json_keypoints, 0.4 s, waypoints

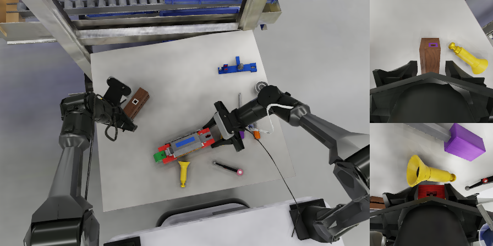R 305 -35 22, -15 70 -70, -98 -20 1, 50. L 412 230 50, 18 -18 -97, 69 72 0, 47. Camera 161 84 750, 27 -6 -96, -19 -98 1
{"right": {"points": [323.3, -118.0, 106.3, 339.6, -27.5, 21.6, 271.2, -41.5, 22.3]}, "left": {"points": [390.4, 250.6, 166.2, 435.3, 253.7, 50.0, 389.2, 205.5, 50.1]}}

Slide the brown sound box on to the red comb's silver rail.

{"right": {"points": [323.3, -117.9, 106.3, 318.9, -31.6, 21.8, 291.8, -37.2, 22.1]}, "left": {"points": [393.0, 244.8, 143.9, 436.3, 246.4, 27.3, 390.3, 199.7, 28.0]}}
